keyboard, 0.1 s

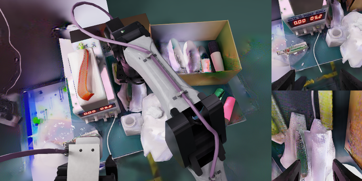R -21 598 274, 5 100 6, 100 -5 1, 40. L -101 437 7, -2 78 62, 100 1 2, 56. Camera 660, -3 93 36, 100 3 0

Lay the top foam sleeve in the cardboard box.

R> f2 x1
